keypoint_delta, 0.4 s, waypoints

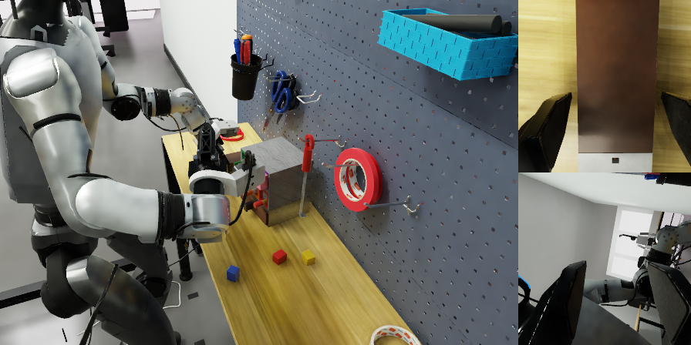R -86 335 625, -7 -35 93, 2 93 36, 47. L -99 589 950, 38 91 16, 42 -1 -91, 72. Camera 605, 0 55 84, 100 0 0

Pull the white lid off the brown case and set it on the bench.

R500500500500496499500504502 L504505502500502497497499506
